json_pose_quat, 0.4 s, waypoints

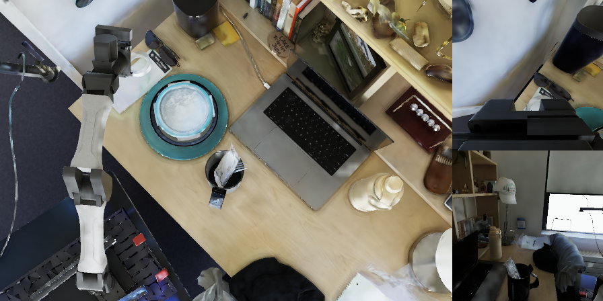R 422 467 86, 48 48 -74, 71 -70 0, 11. Camera 366 -99 1454, 10 13 -99, 80 -60 0
{"arm": {"position": [0.422, 0.467, 0.086], "rotation": [0.138, -0.860, -0.359, -0.335], "gripper": 0.011}}

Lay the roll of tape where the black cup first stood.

{"arm": {"position": [0.411, 0.448, 0.146], "rotation": [0.139, -0.860, -0.354, -0.340], "gripper": 0.000}}
